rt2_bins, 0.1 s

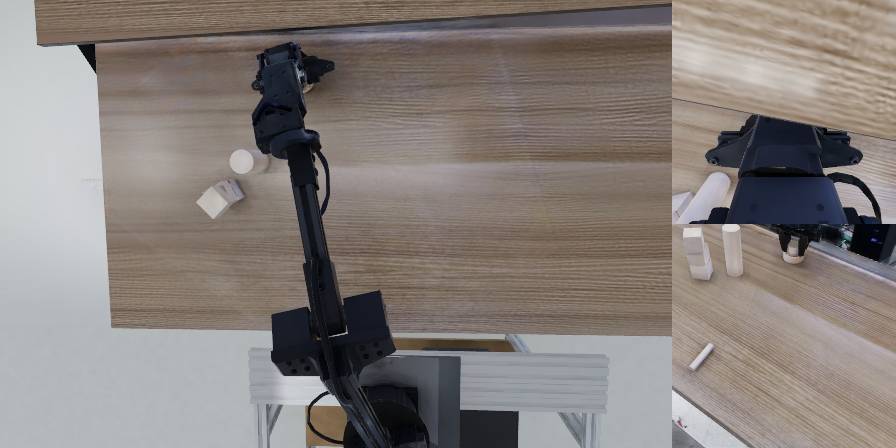R 458 110 29, 17 4 -98, 22 -97 0, 29. Camera 348 -3 771, -11 9 -99, -1 -100 -9

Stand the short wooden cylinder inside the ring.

0 128 128 129 129 126 129 61
